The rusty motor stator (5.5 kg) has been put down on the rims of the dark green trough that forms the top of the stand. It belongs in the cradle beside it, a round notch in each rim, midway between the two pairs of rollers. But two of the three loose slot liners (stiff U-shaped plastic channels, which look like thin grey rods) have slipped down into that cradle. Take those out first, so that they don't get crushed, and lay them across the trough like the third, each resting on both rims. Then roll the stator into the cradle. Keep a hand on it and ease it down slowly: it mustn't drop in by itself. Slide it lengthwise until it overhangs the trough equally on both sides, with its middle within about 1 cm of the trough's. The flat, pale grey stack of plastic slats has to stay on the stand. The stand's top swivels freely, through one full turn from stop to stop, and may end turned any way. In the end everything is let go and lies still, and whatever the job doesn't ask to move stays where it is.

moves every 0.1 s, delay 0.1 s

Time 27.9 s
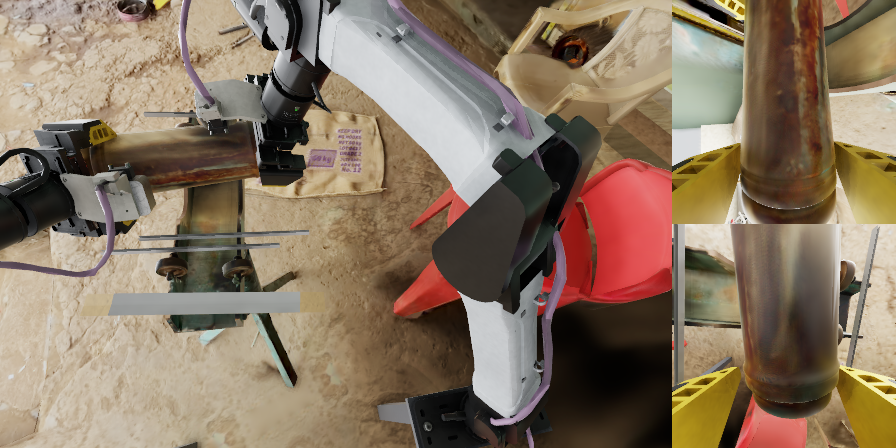C562 R479599330464593509478482596093 L435598321530552580511582443084

R493503502500499500500
R492501501
R493498501
R494499500500499501500
R494499501
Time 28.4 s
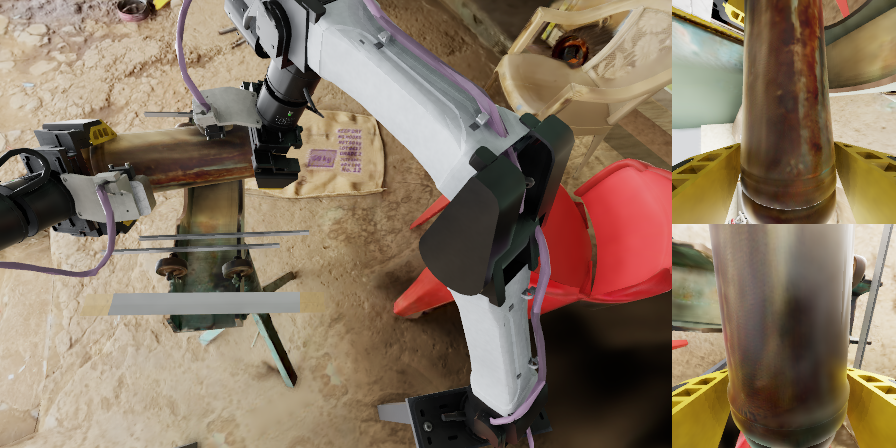C562 R477603331465593507477484596093 L435598321530552580511582443084

R494500501
R495499500500499501500
R495498500
R495497499
R496496499
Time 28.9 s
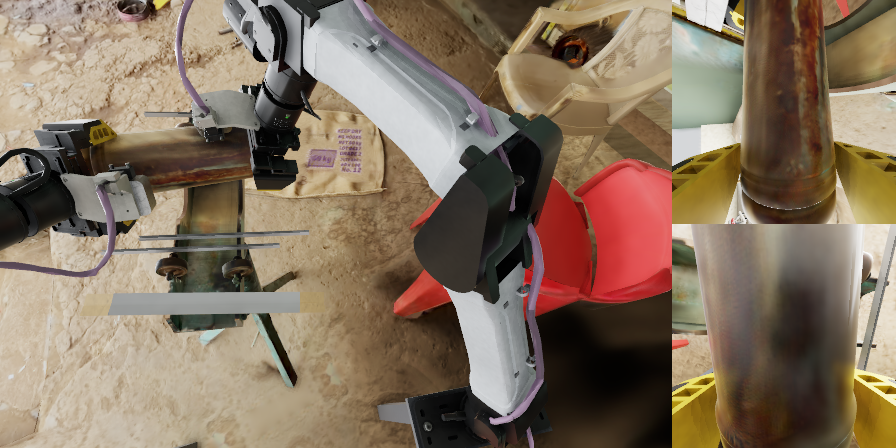C562 R477604332465594506477485596093 L435598321530552580511582443084

R496494499
R496494499
R496494499501500501460
R496494500501500501460
R497495501501500501460
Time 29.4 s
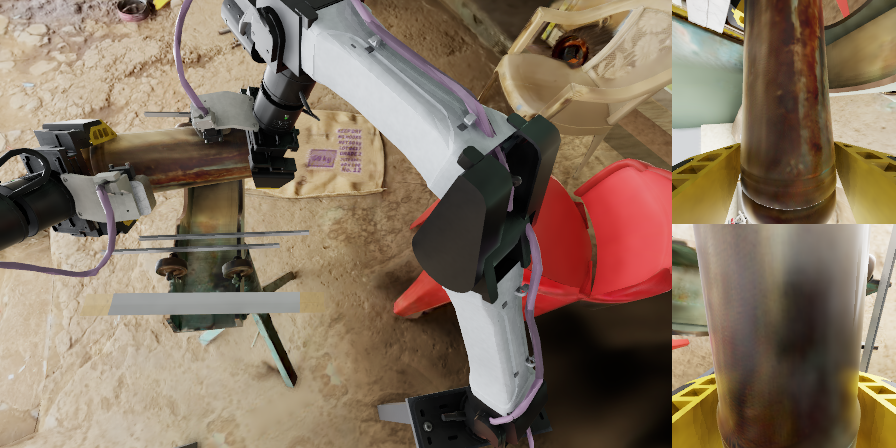C562 R477604331465594506476485596084 L435598321530552580511582443084

R497495500501500501460
R497495500501500501460
R497495500
R497495500
R498496500
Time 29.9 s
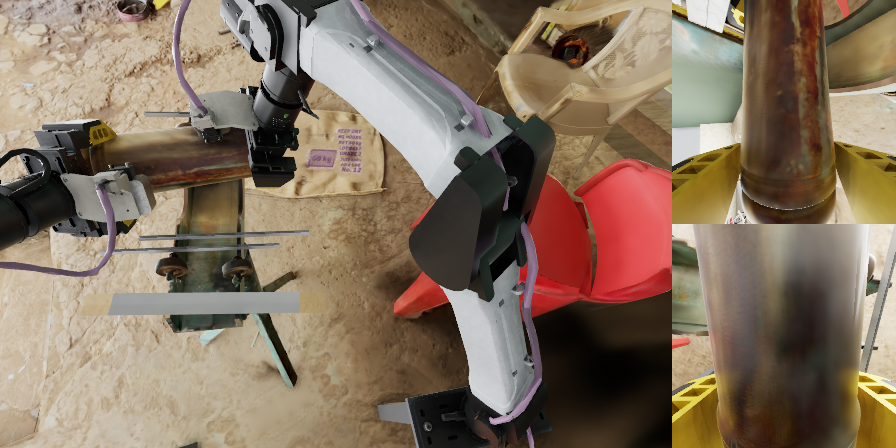C562 R476604331466594506476485596084 L435598321530552580511581443084

R498496500
R498496501
R498496500
R498496500
R498496501
R498496501
R498496500
R498496501
R498496501
R498497501
R499499500 L500499500500501500514
R500501500500500500490 L500499500500500500510
L501499500500500500510
L504494500502503499500
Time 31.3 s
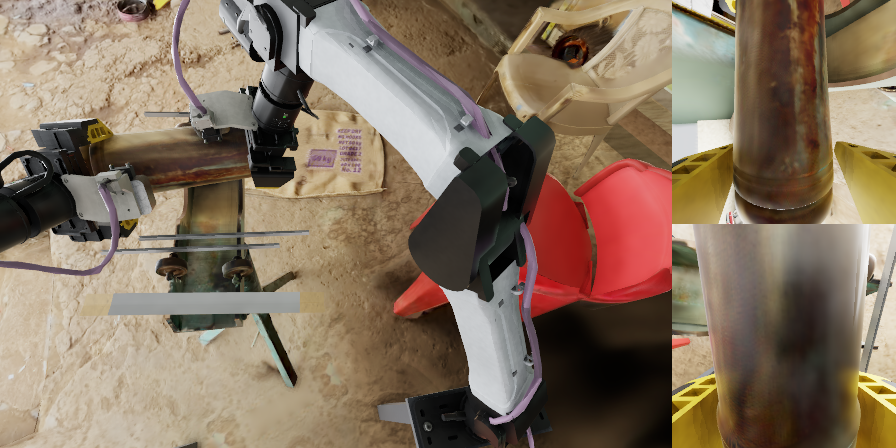C562 R476604331466594506476485596084 L434599321526554580513580442093

L502492490501504499500
L498491479499504499500
L495488471496503499500
L495487467493504499500
L499487471488504497500
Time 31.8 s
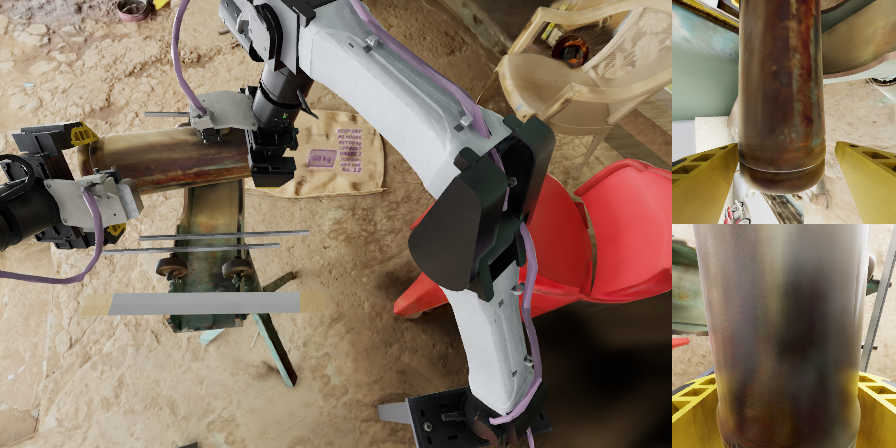C562 R476604331466594506476485596084 L430598317524556579514579440094

L501485476485504496500
L504481484481503495500
L506478490480502494500
L508480497479501493500
L509483497478501493500
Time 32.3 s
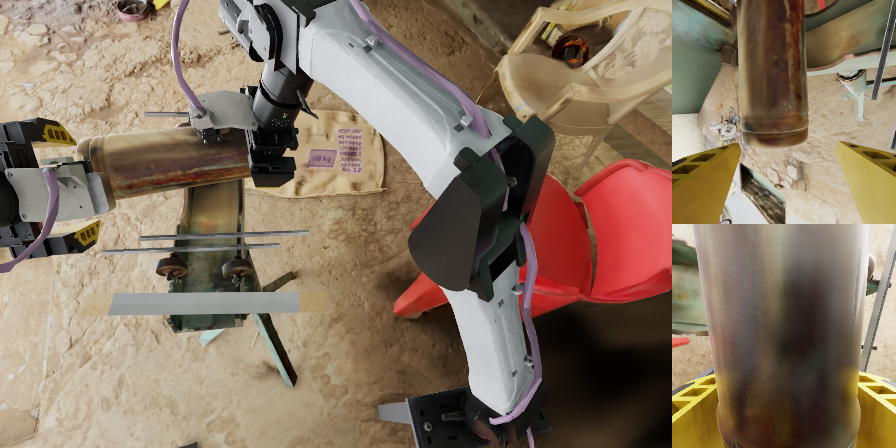C562 R476604331466594506476485596084 L427593312523573565517563424094

L509485498477501493500
L509485499477500492500
L510487500477500492500
L510489499477500492500
L510490500478500492500
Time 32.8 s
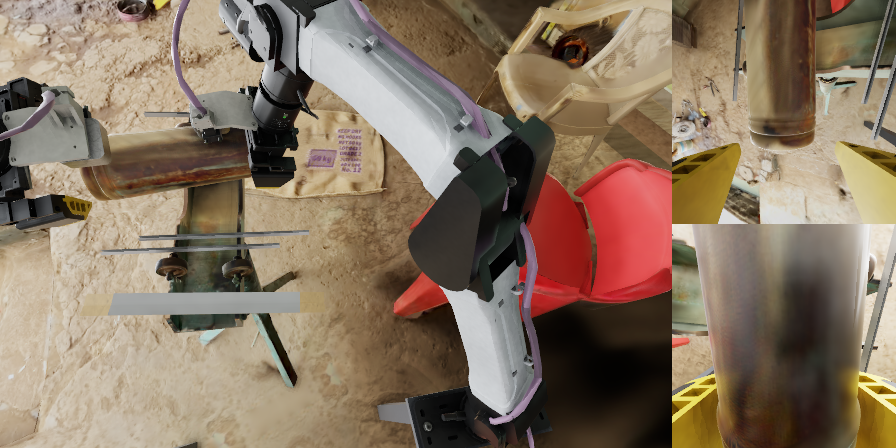C562 R476604331466594506476485596084 L427590316522588541523536410094

L510491501479500491500
L510492497485501492500
L511494496489501492500
L512493496492502493500
L512491503495502493500
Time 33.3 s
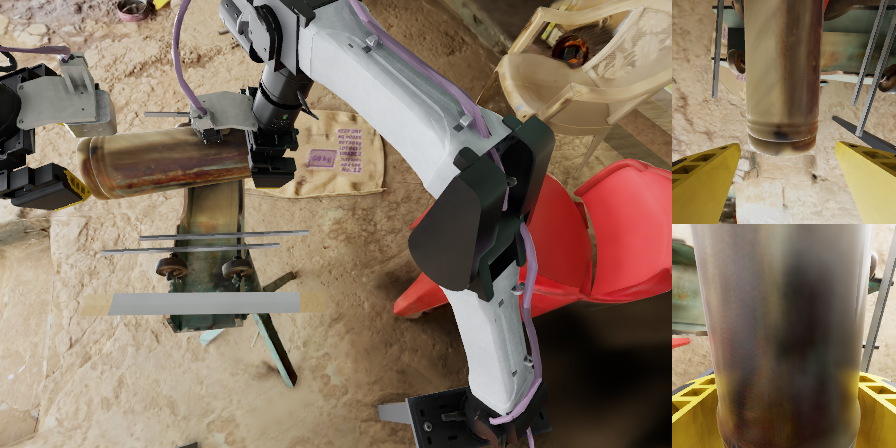C562 R477604331467594506476486596084 L428590318523595520527513405094

L511491505498502493500
L511494504499502493500
L512494505500503494500
L511493508502503494500
L511492508503503494500
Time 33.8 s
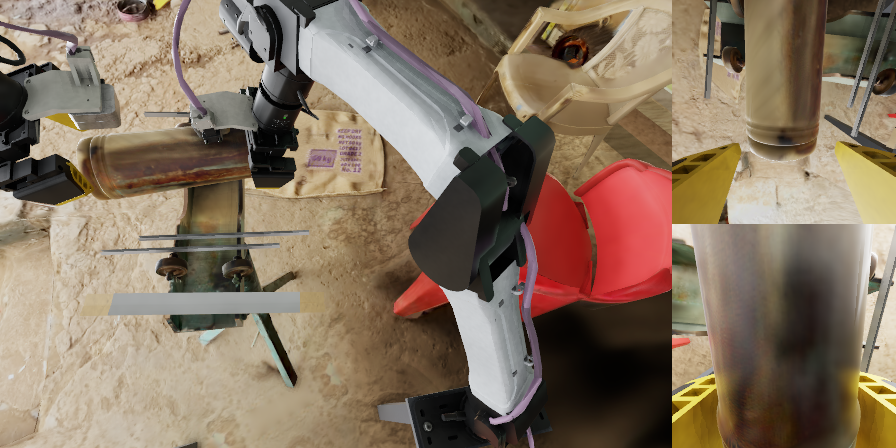C562 R477604331467594506476486596084 L428591319523596514529507404094

L511492505503503494500
L511490504504503494500
L511490505504503494500
L511490505504503494500
L510491504503503495500
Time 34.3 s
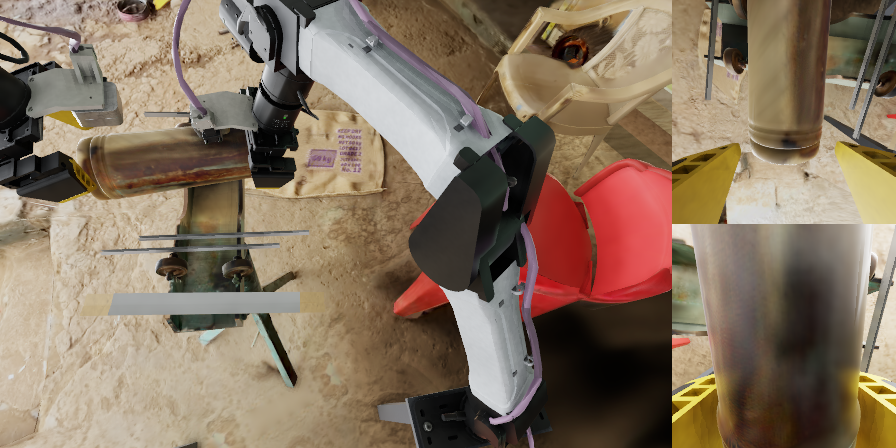C562 R477605331467594506476485596084 L429591320525596514529507404094

L507495502502503496500
L505499501501502498500
L503501500
L501502500
hold
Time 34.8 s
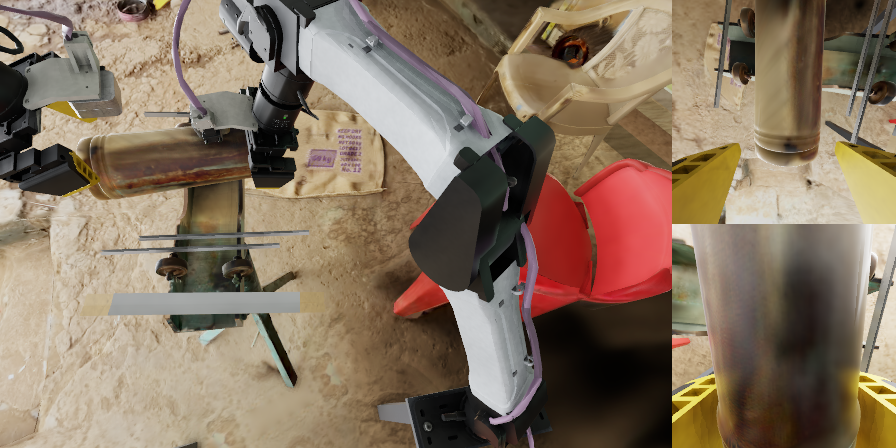C562 R477605331467594506476485596084 L431588321529594516528508404094

hold
hold
L502506501499501500500
L503510502497501500500
L506517503495502500500
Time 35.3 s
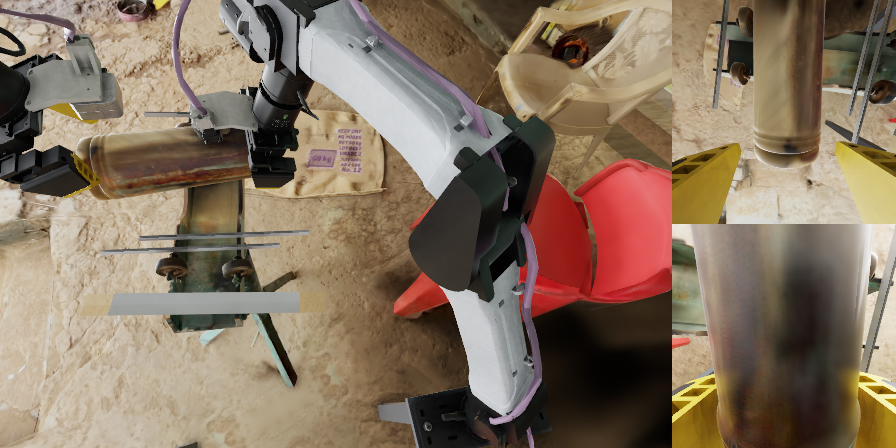C562 R477605331467594506476485596084 L431589321529594515527507404094

L507522504493502500500
L507520503494502500500
L507516502495502500500
L506512501497501500500
L505511501497501500500
